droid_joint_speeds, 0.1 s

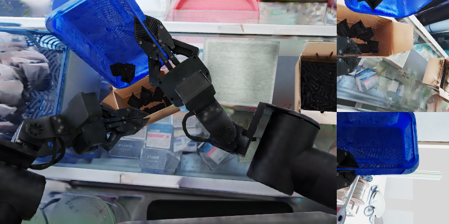R joints -21 -25 66 -107 -21 1 -30, 443 132 240, 81 59 0, 58 -81 6, 2. L joints 26 35 0 -126 -6 28 -55, 306 161 64, 29 -65 -70, -92 -40 0, 2. Camera 152 -4 860, 21 13 -97, 3 -99 -13

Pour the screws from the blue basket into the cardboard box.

[0.20, 0.09, -0.09, 0.30, -0.15, -0.54, 0.07, 1.00, 0.00, 0.00, 0.00, 0.00, 0.00, 0.00, 0.00, 1.00]
